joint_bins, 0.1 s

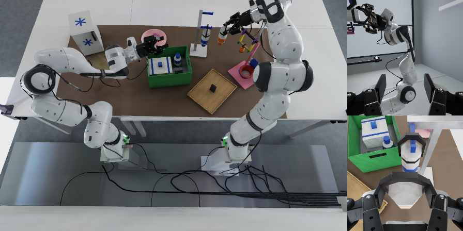R joints 22 3 -31 -105 52 100 -104, 595 -295 313, 7 75 -65, 99 -11 -2, 61. L joints -101 -43 75 -143 -99 122 60, 434 66 372, 10 -92 38, -4 37 93, 61. Camera -310 20 1193, 36 -1 -93, 1 -100 1

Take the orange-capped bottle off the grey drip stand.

128 121 130 122 129 127 128 62 128 128 128 128 128 128 128 173
